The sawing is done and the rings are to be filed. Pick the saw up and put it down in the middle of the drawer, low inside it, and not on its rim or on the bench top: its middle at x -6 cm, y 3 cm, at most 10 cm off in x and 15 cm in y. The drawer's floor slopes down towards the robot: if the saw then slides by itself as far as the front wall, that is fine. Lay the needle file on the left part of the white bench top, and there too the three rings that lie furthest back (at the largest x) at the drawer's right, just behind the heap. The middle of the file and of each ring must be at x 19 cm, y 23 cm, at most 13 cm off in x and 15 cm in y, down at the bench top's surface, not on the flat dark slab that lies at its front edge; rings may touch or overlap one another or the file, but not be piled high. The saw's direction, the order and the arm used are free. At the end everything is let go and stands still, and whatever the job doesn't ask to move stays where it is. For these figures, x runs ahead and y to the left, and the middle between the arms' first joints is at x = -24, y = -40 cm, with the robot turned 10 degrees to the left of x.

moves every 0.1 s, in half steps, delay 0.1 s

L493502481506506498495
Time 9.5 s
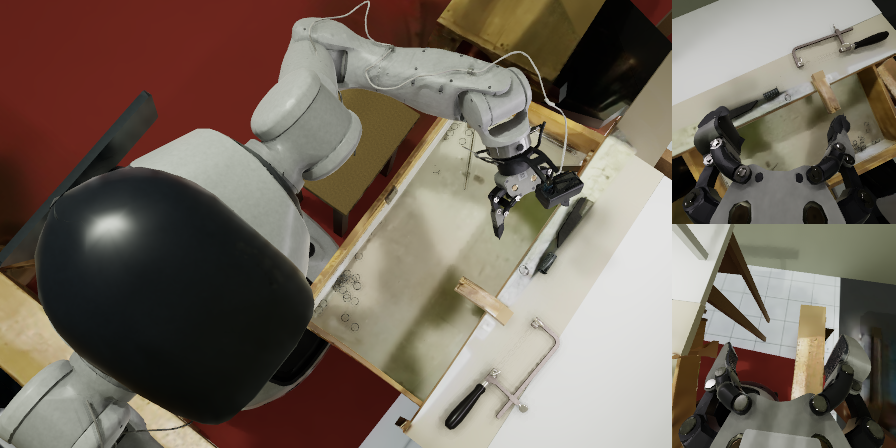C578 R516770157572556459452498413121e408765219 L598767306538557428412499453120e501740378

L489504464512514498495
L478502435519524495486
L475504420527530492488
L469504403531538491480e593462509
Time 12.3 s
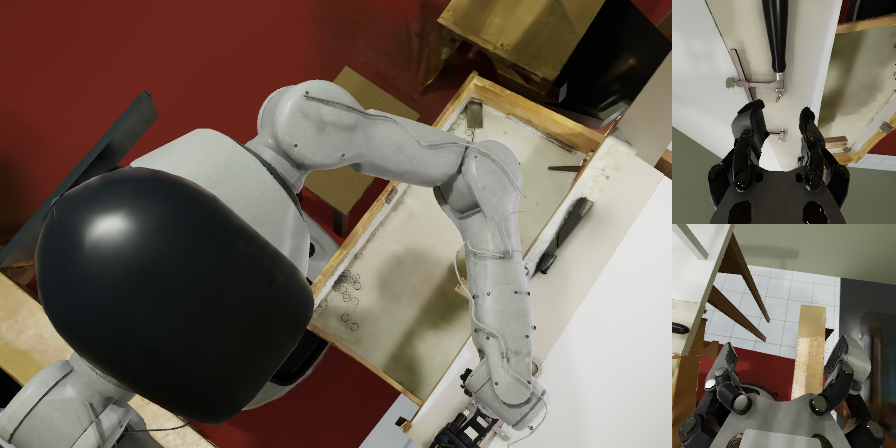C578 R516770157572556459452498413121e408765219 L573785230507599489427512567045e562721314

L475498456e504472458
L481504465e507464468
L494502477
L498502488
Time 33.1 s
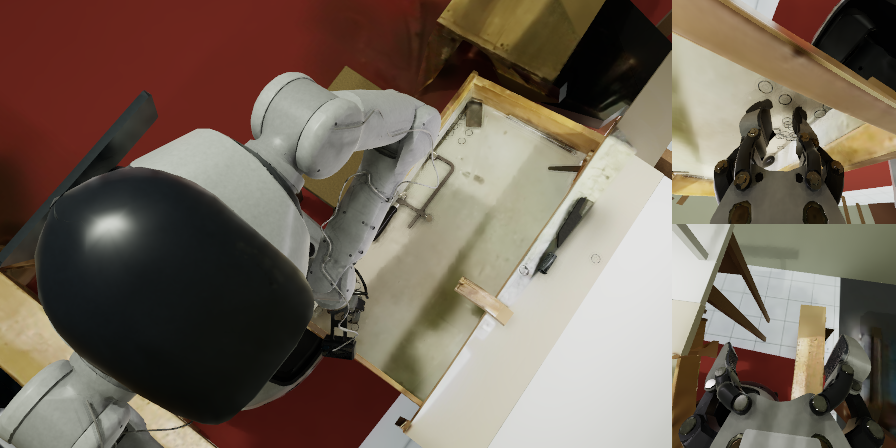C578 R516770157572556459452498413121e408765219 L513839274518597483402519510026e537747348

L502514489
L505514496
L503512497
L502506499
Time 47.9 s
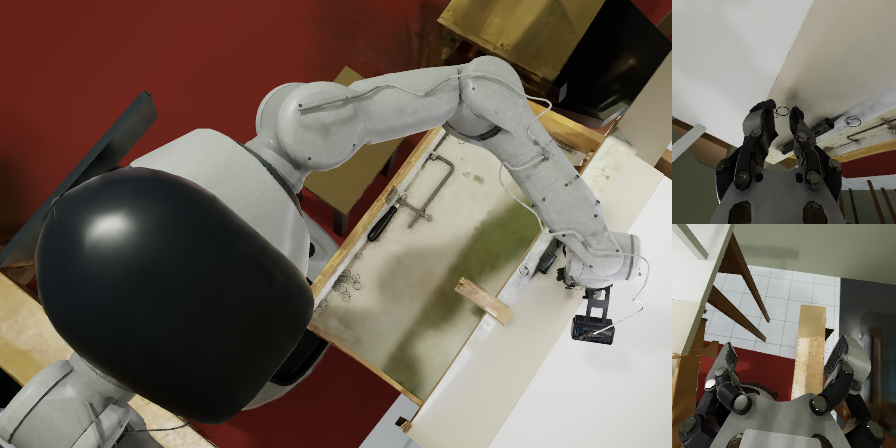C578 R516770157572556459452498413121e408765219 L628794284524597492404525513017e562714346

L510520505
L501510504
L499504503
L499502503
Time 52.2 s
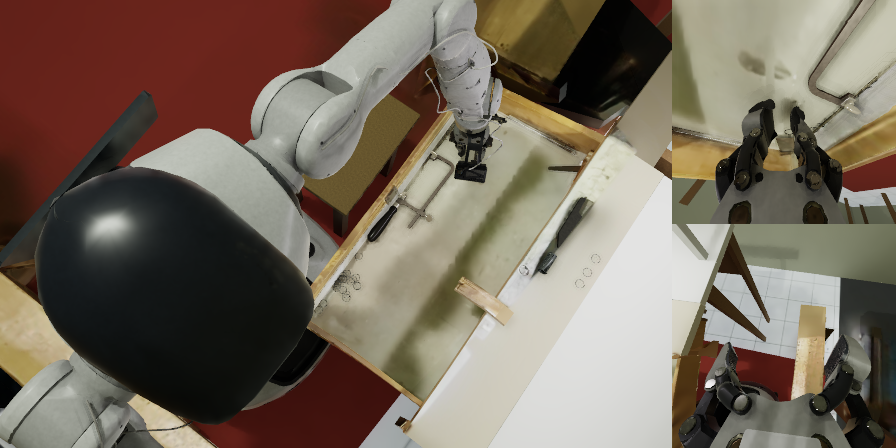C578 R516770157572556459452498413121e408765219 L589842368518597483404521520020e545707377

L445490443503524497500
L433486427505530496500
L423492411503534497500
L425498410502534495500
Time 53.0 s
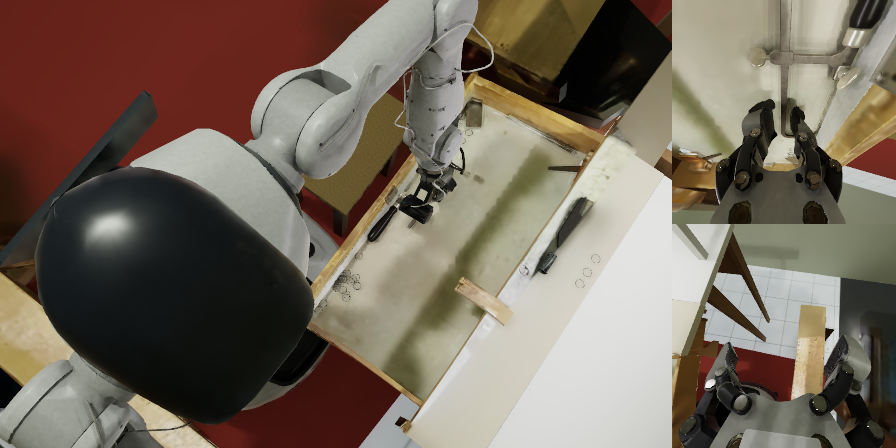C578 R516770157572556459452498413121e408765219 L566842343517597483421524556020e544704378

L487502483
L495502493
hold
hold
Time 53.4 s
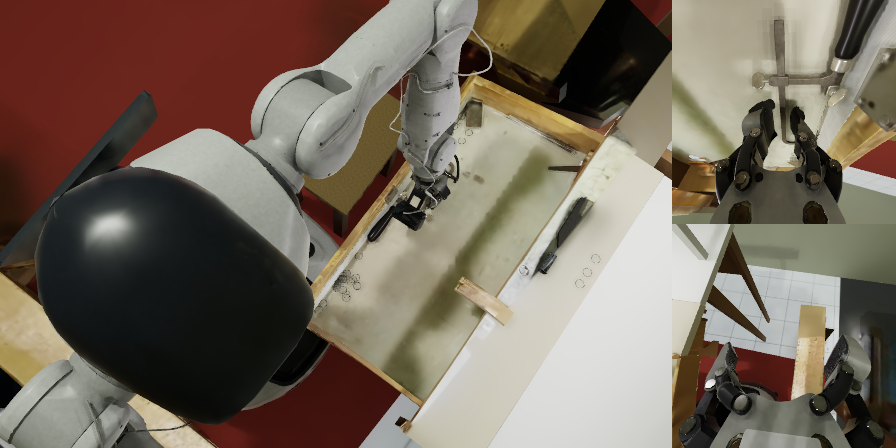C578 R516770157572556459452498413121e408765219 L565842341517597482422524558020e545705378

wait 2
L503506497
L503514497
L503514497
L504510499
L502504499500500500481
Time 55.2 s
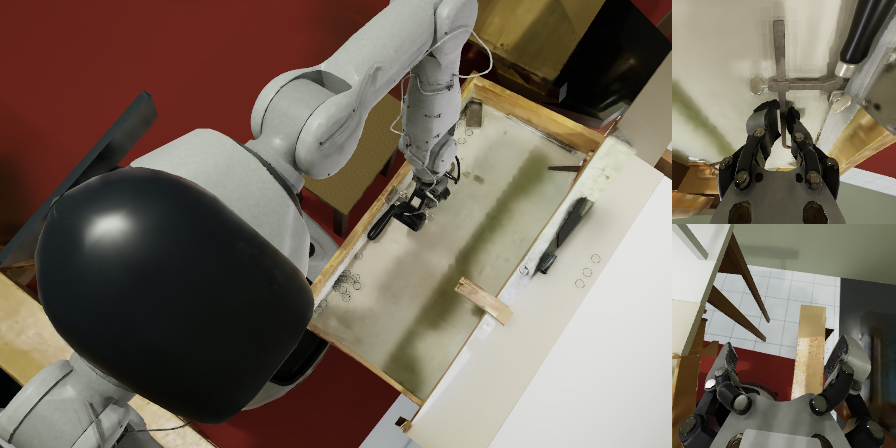C578 R516770157572556459452498413121e408765219 L565842341517597483422524558008e545706378

L501498496
L503498497
L501498497
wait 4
L487500481
L474498463
L462500450
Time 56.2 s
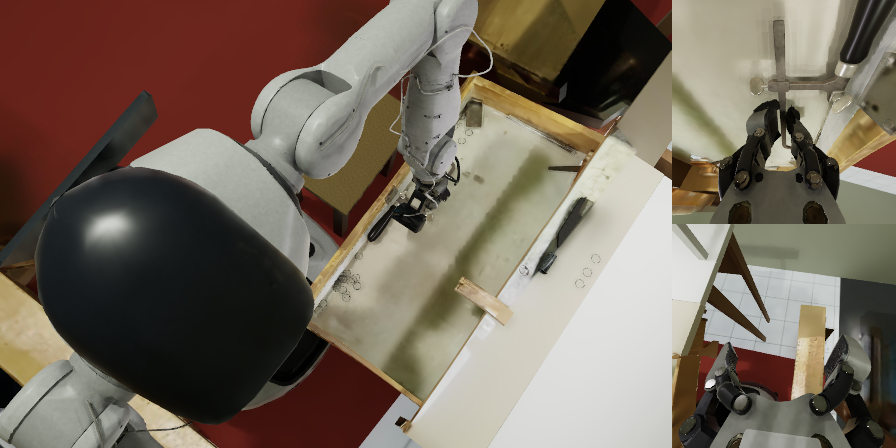C578 R516770157572556459452498413121e408765219 L563842338517597483422524558008e545706377

L466502453
L478510468
L487518481
L496514495499500498514
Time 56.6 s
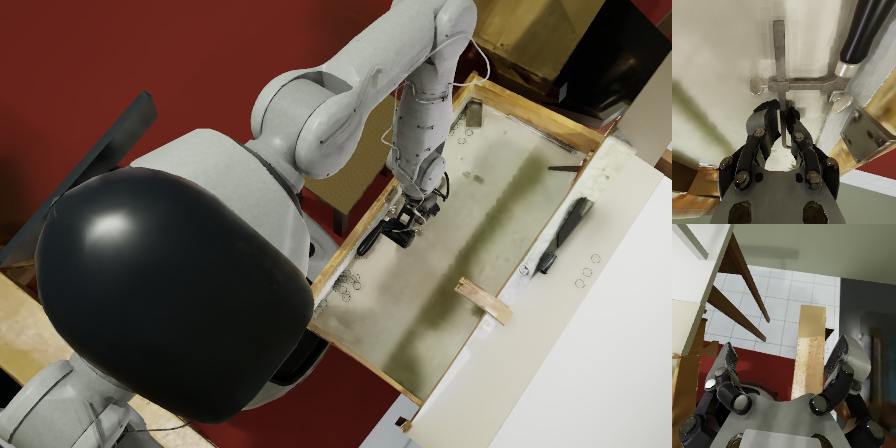C578 R516770157572556459452498413121e408765219 L559843331517597482422524558008e545709376

L499506503500500500512
L499502504500500500510
L500502506
L500502506
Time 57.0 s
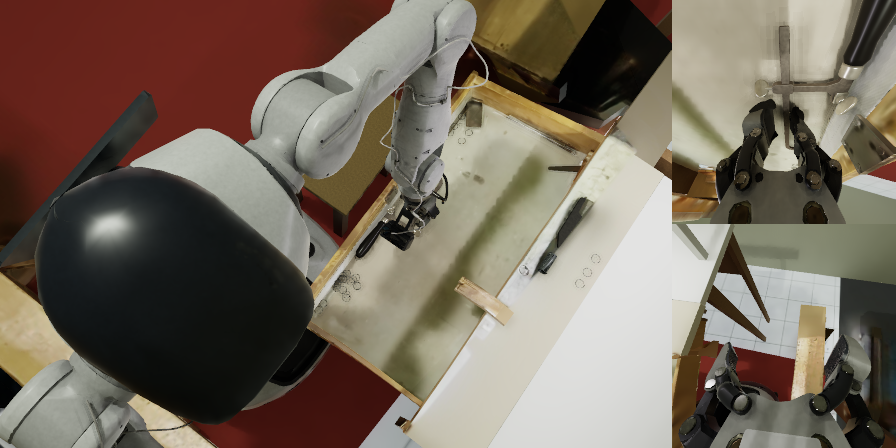C578 R516770157572556459452498413121e408765219 L559844330517597481422525558018e545710376

L500502506
L499502504
L499498503
L498496501
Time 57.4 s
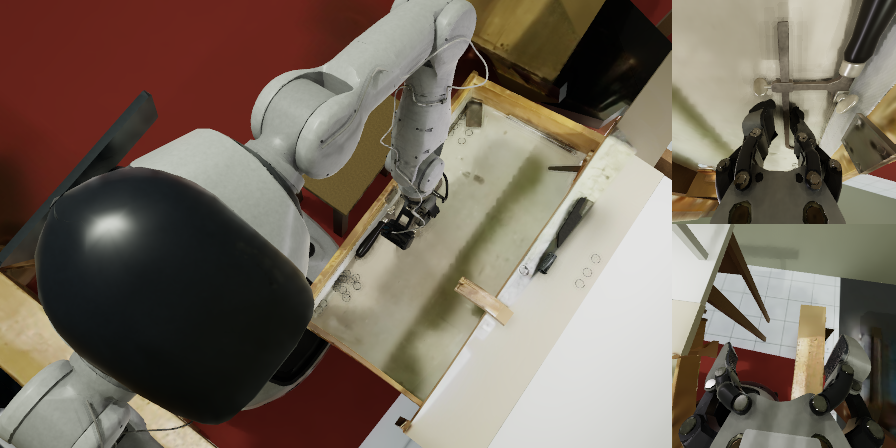C578 R516770157572556459452498413121e408765219 L559844331517597482422525558018e545710376

L496486501
L492476503
L494482502
L497494499
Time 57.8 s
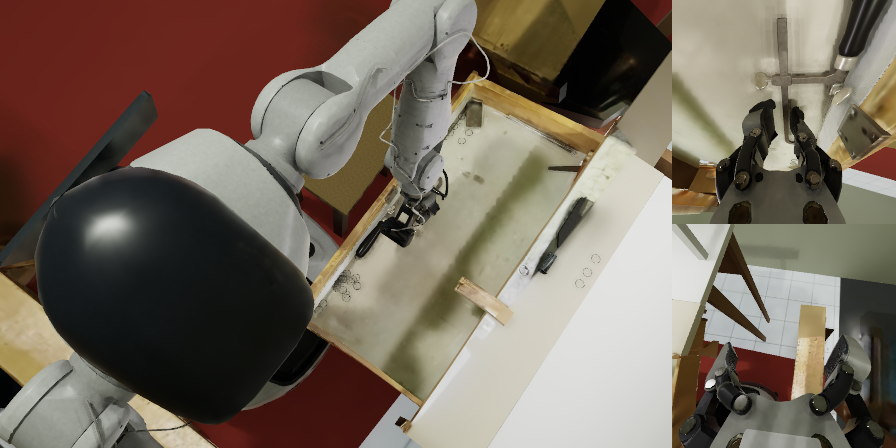C578 R516770157572556459452498413121e408765219 L558841332517597482422525558018e545708377

hold
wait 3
L502482512503500503500
L506464528505500509500
L528464560509500512500
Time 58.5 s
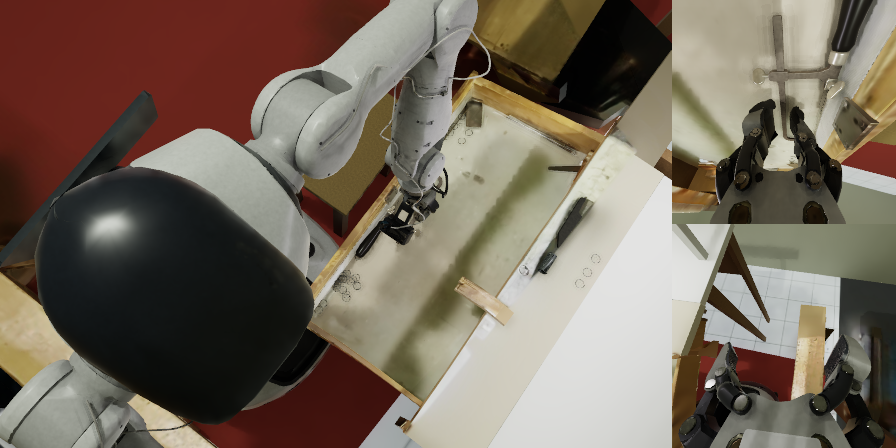C578 R516770157572556459452498413121e408765219 L558839334515597484422522558018e545705378

L545474583511500513500
L562490611516498513500
L569502619514498516500
L573508624516498515496
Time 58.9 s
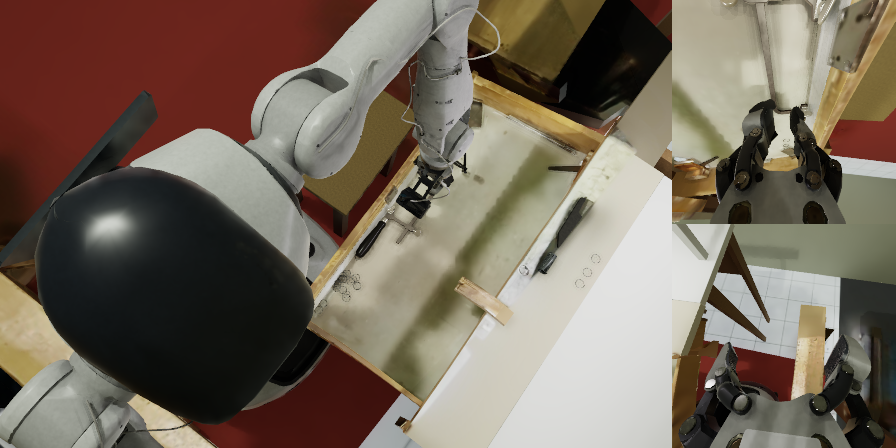C578 R516770157572556459452498413121e408765219 L566835355501600492420505560018e544699379

L575508624516498515500
L567510614514500516500
L564512611513498512500
L545526588510498509500
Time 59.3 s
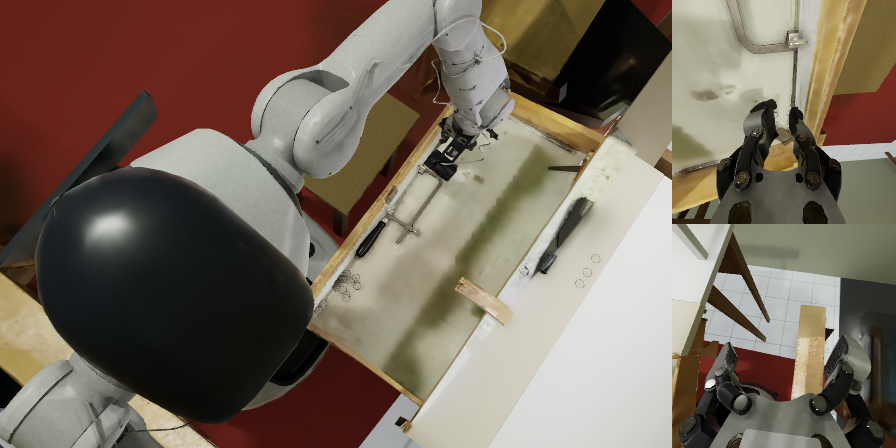C578 R516770157572556459452498413121e408765219 L578837378489599501421490560016e546705377

L528538571508498505500
L511538543e495558481
L504530528e491544488
L498516513
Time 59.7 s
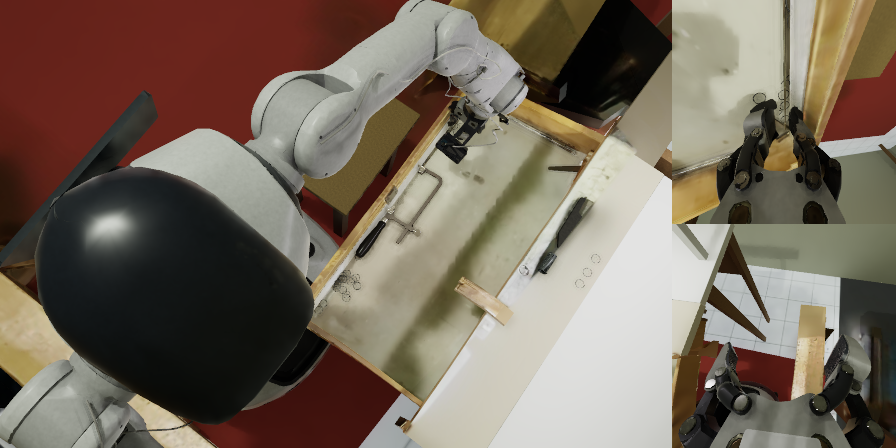C578 R516770157572556459452498413121e408765219 L582844388486599505421486559016e546715372

L499506504
hold
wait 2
L500504494502504499493
L496508489502506499493
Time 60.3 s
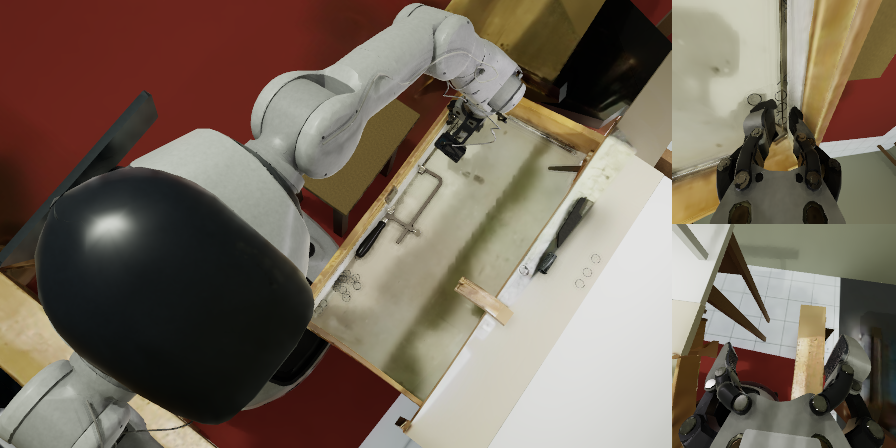C578 R516770157572556459452498413121e408765219 L582845389487599506421486559013e546717372

L492512484500504500495
L491514488
L493514494
L495514498
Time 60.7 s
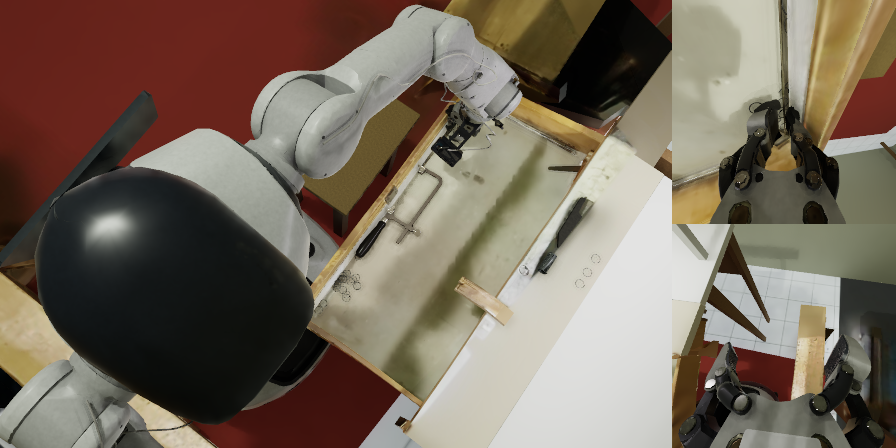C578 R516770157572556459452498413121e408765219 L580848386487599506422486561006e546718371

L499510503
L498508501
L499504503
L498504501
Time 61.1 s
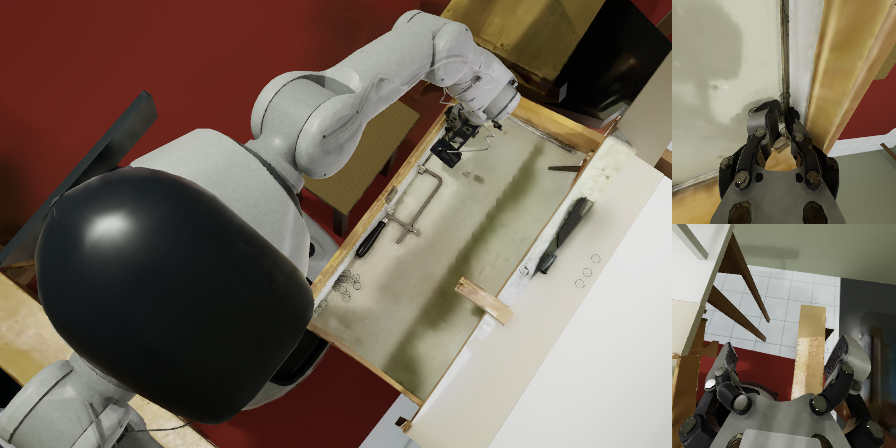C578 R516770157572556459452498413121e408765219 L580849386487599506422486561006e546719371

L497504499
L497504499
L497504499
L497504499
L496502499
L496502499
L497504499
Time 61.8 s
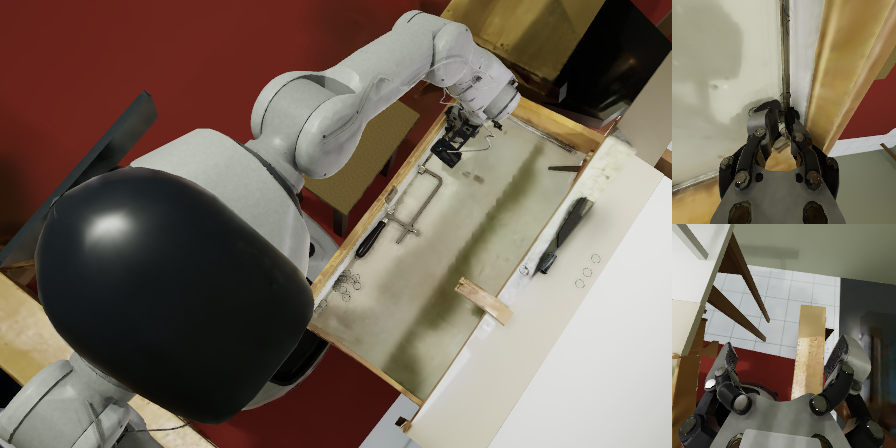C578 R516770157572556459452498413121e408765219 L581849386487599506422486561006e546720371

L497504499
L496502499
L496502499
L496504499
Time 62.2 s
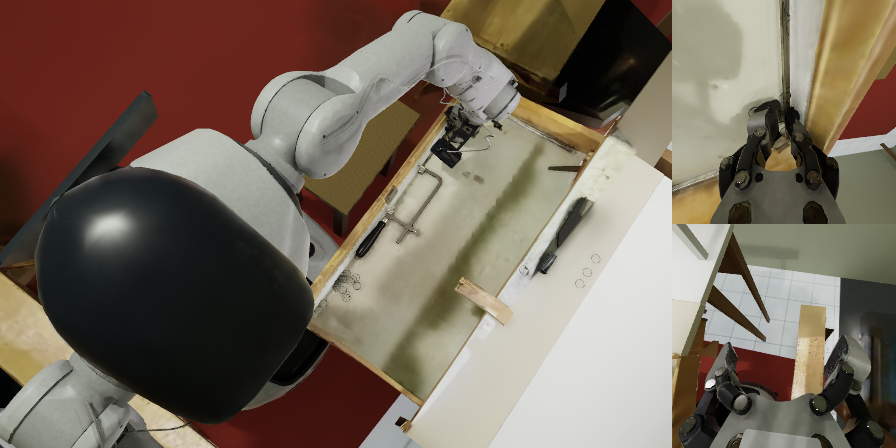C578 R516770157572556459452498413121e408765219 L581849386487599506422486561006e546720370

L496504499
L496502499
L496502499504502505500
L496500499508502510500
L497502499505500509500
L502504499504500505500
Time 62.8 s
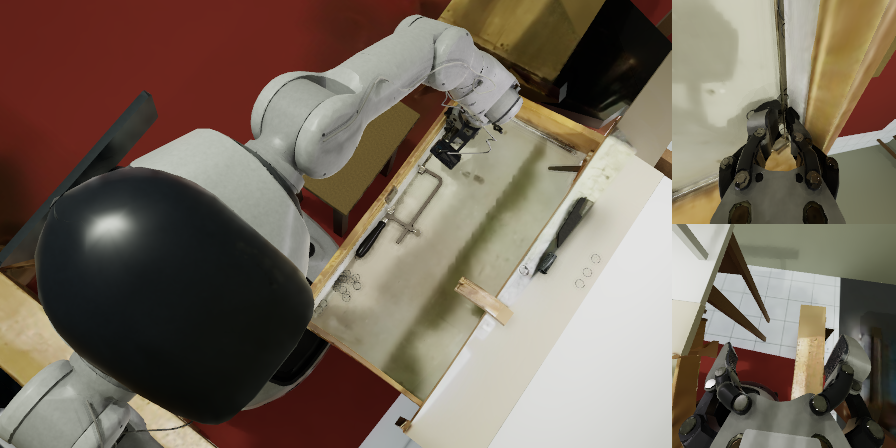C578 R516770157572556459452498413121e408765219 L580849386483598509423481561006e546721369

hold
hold
hold
hold
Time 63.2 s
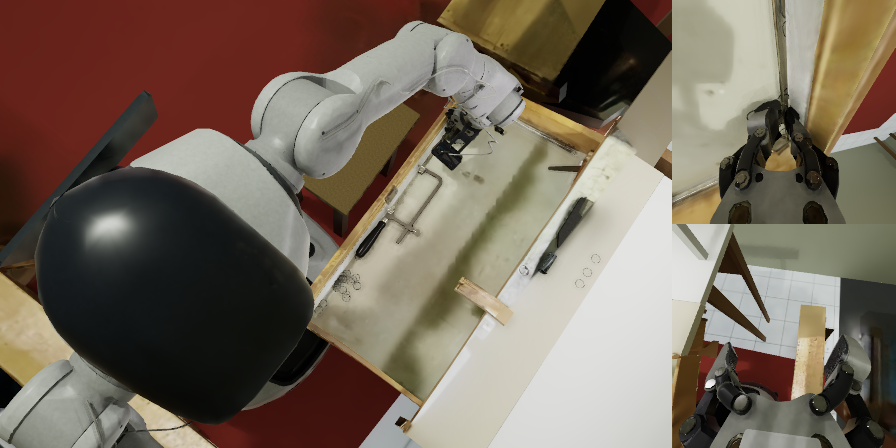C578 R516770157572556459452498413121e408765219 L580849387482598511423479560006e547722368

hold
hold
L500500500500500500495
L500500500500500500495
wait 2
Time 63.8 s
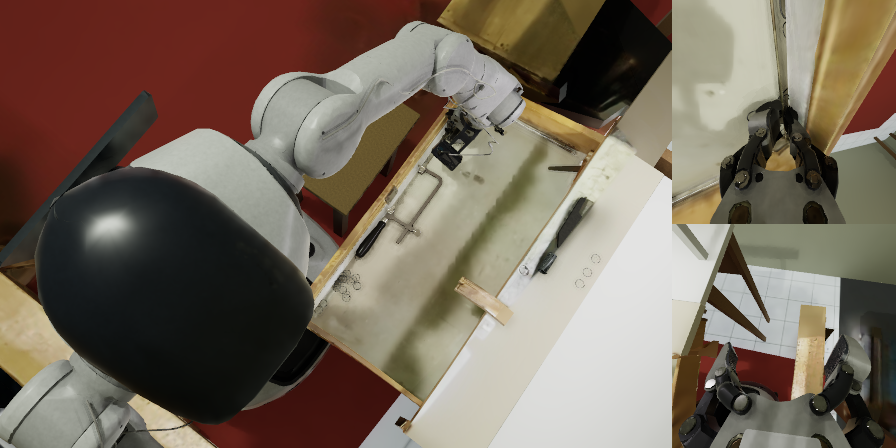C578 R516770157572556459452498413121e408765219 L580849387482598511423479560003e547722368

hold
L503496503500500500508
L505492509
L509486512
L512480515
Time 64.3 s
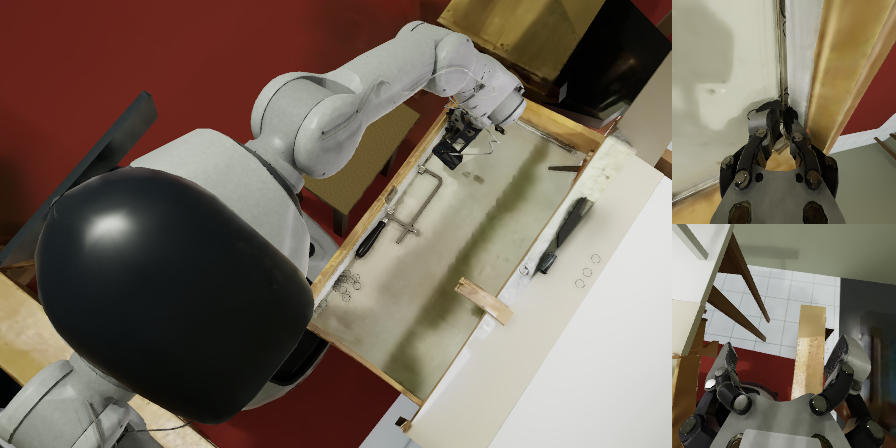C578 R516770157572556459452498413121e408765219 L580849387481598510423479561003e547722368

L512466509
L510456498
L508470497
L505490496
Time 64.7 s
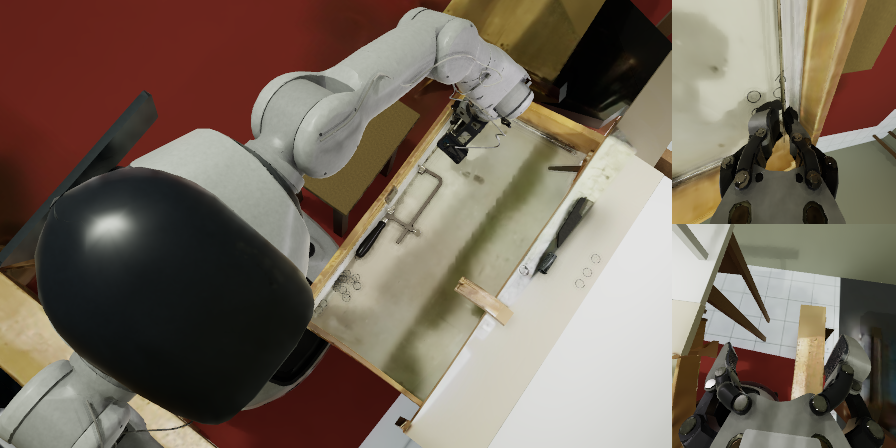C578 R516770157572556459452498413121e408765219 L583842388482598511423479561003e547716371

hold
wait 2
L505478492497498497500
L513456483495496493500
L523422470494494489500
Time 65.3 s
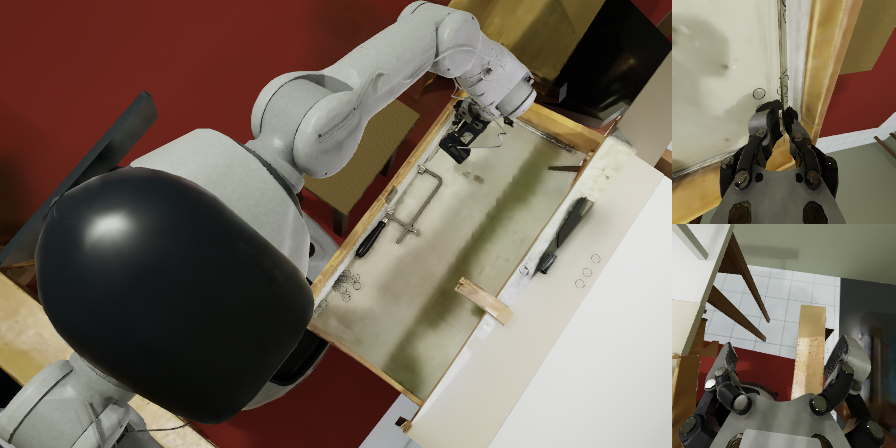C578 R516770157572556459452498413121e408765219 L584838387484598509422481560003e547710374

L529402457493492488500
L536384448490492484500
L537378444490492484500
L543378442489490483500
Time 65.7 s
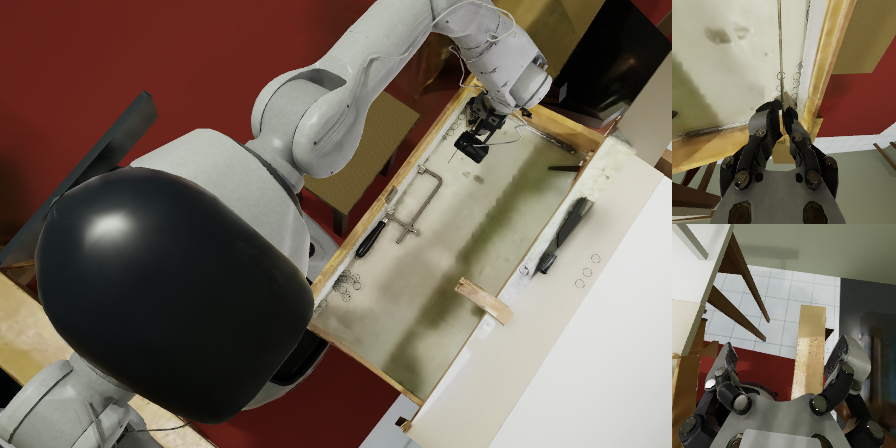C578 R516770157572556459452498413121e408765219 L590816378493600503417492555003e543693380

L548382438489490483500
L559394429489490481500
L570404419488490479500
L580424411489490481500
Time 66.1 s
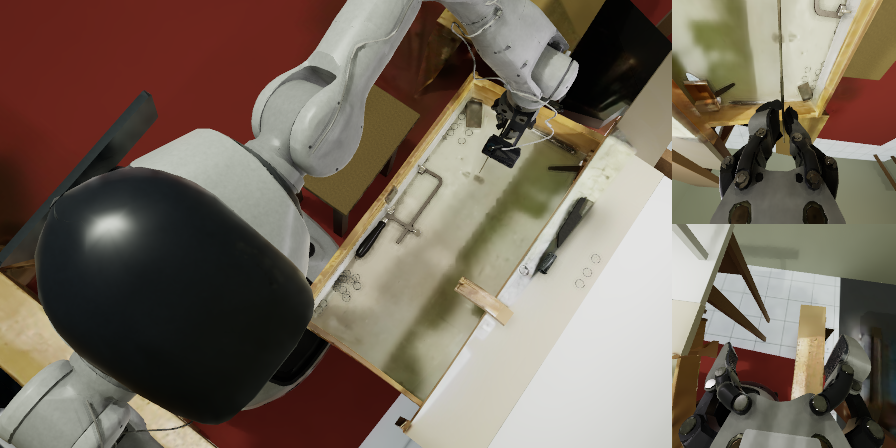C578 R516770157572556459452498413121e408765219 L602795364506600496412507548003e540683383

L592438407489490481500e517512489
L600462400489490481500e531540480
L598480407491488482500
L600492400489490483500
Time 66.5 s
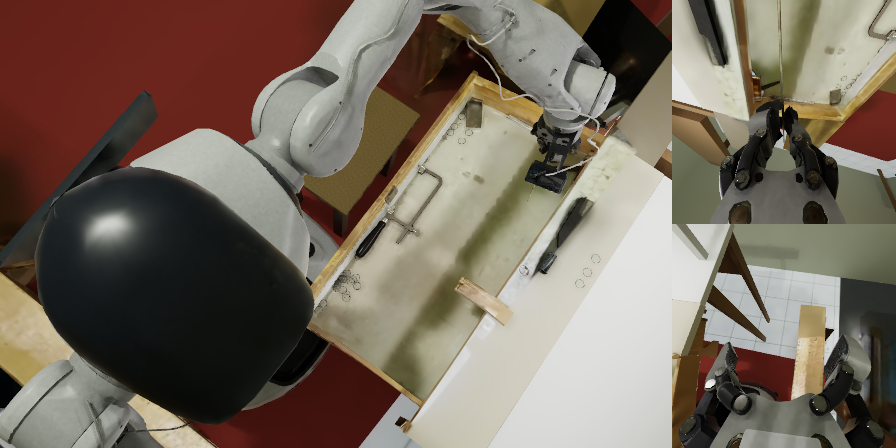C578 R516770157572556459452498413121e408765219 L618787348518598491411520541003e543687381

L606492399489490481500
L607496401489490483500
L605496402487490483500
L596514407488490485500
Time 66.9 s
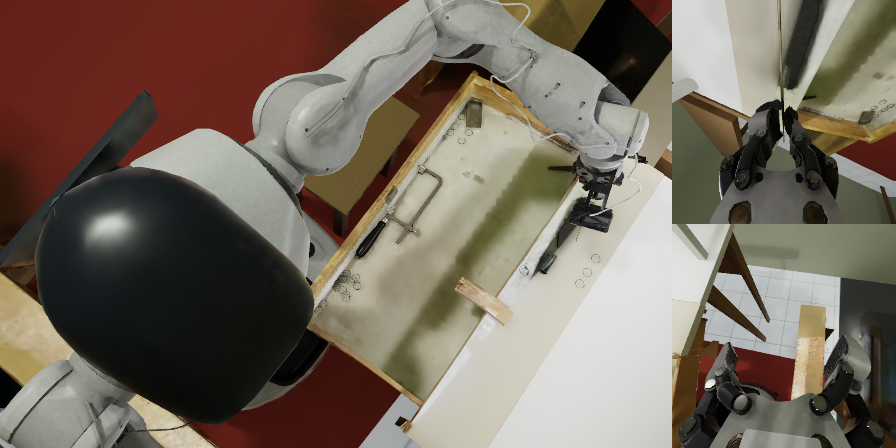C578 R516770157572556459452498413121e408765219 L639786329531594487412534533003e552703370

L587532417491490488500
L563548439495494493500
L542554457
L525546480
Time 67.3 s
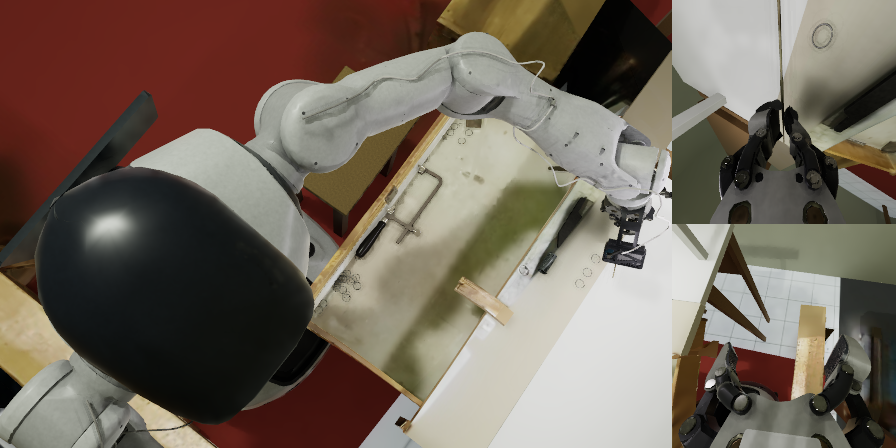C578 R516770157572556459452498413121e408765219 L655795313538591484413541527003e560714353

L515534488
L508518499
L503506501
hold
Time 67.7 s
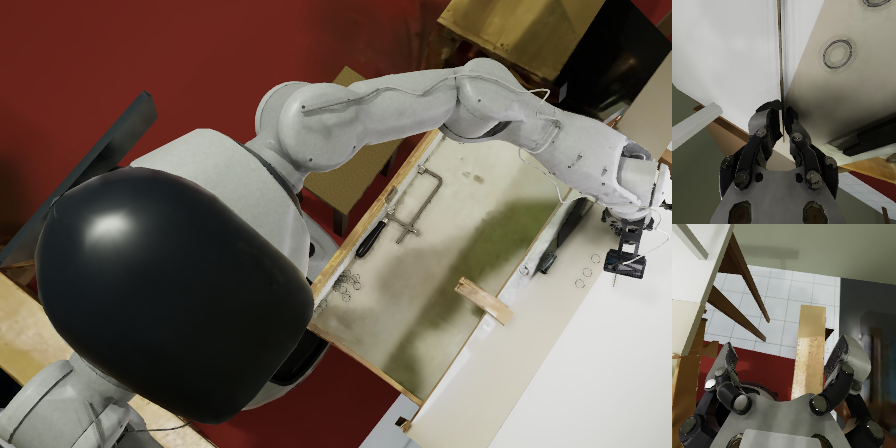C578 R516770157572556459452498413121e408765219 L657799311538591484413541527003e561717346

hold
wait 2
L501502502499498498514
L501504502499498498509
L497502499500500500505
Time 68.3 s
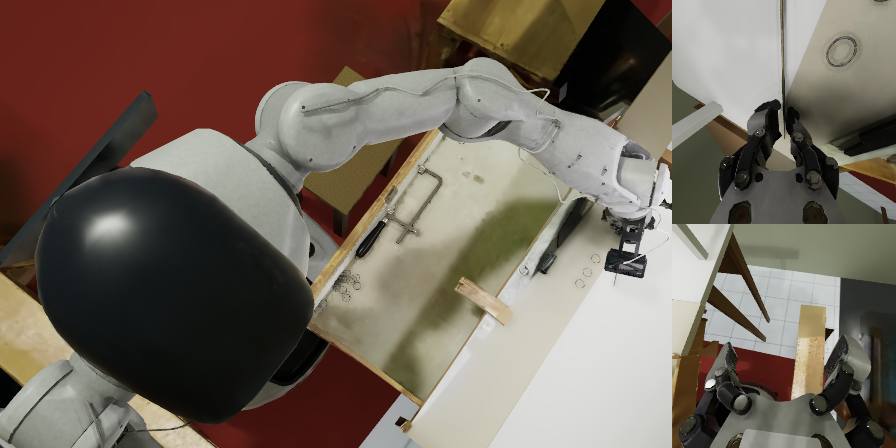C578 R516770157572556459452498413121e408765219 L657799311539591484413542526009e561717346

L499498498
L499472498
L498446501
L485418516498500501526e492454560
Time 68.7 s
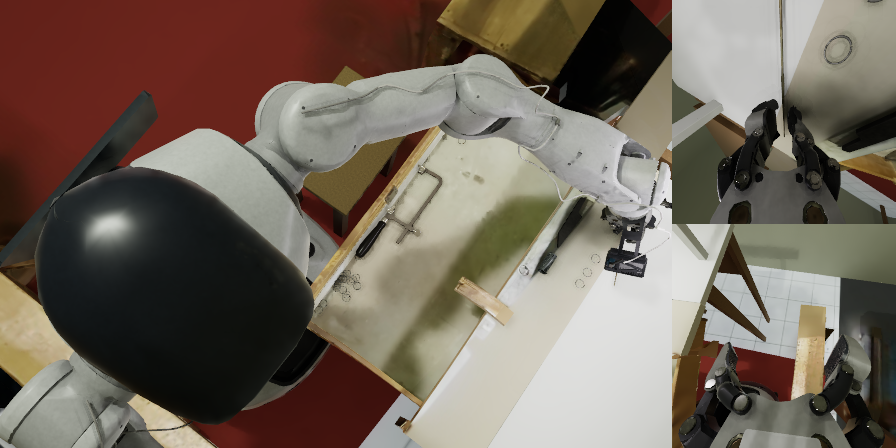C578 R516770157572556459452498413121e408765219 L657796312539591485413541526012e561715349

L471402530497500499526e482440583
L466420547503502497540
L463446537502504499527
L475476520501502502516
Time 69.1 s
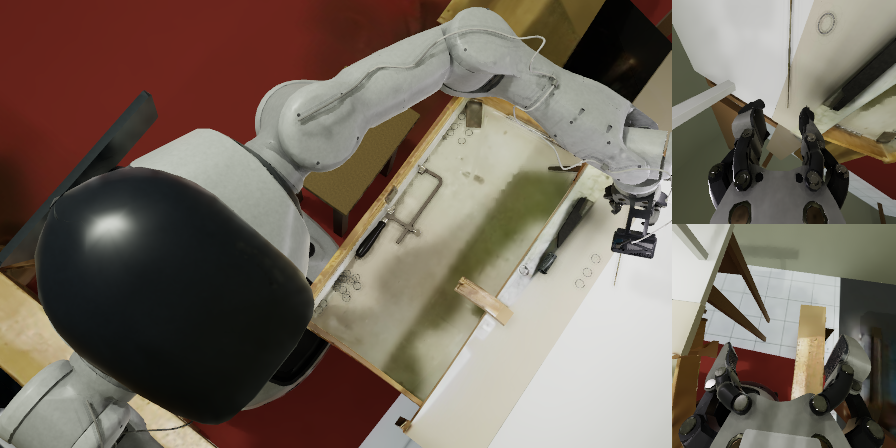C578 R516770157572556459452498413121e408765219 L651780318539590484413542526050e558706362

L492492507
L497502497
hold
hold
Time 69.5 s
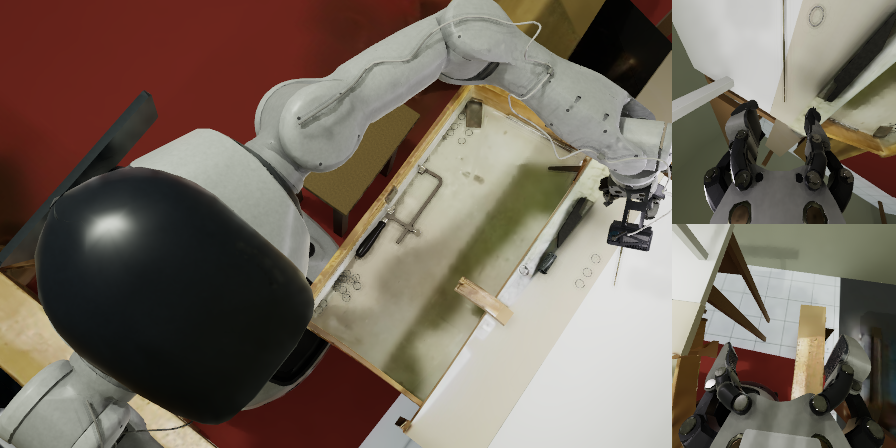C578 R516770157572556459452498413121e408765219 L650778320539591484413542526059e556704365

hold
hold
hold
hold
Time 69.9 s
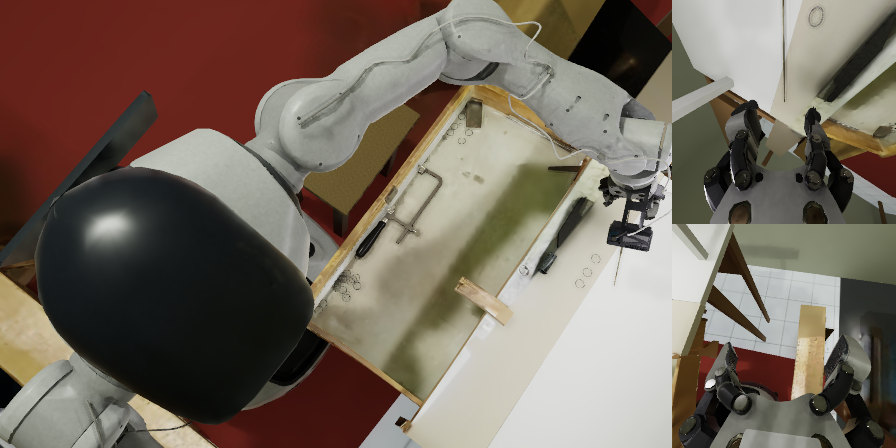C578 R516770157572556459452498413121e408765219 L649778320539591484413542526059e556704365

hold
hold
hold
hold
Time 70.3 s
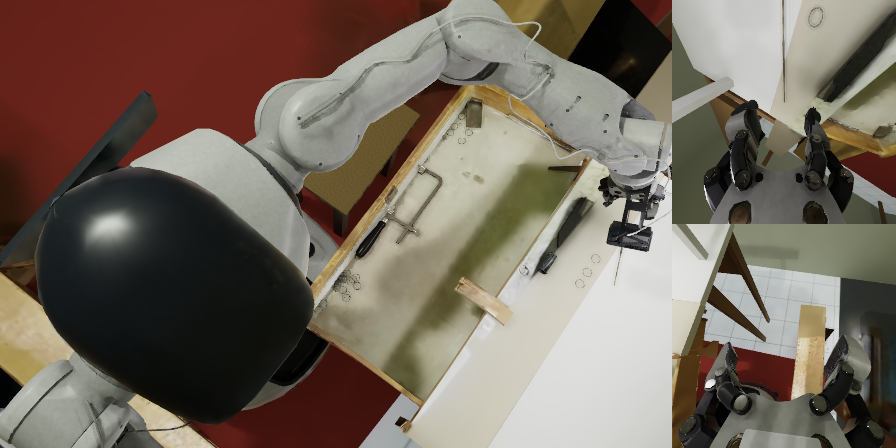C578 R516770157572556459452498413121e408765219 L649778320539591484413542526059e556704365

hold
hold
hold
hold
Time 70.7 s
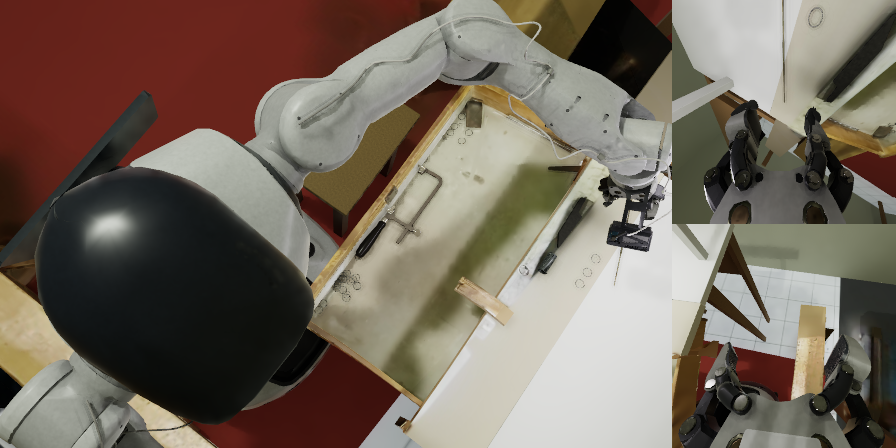C578 R516770157572556459452498413121e408765219 L649778320539591484413542526059e556704365

done
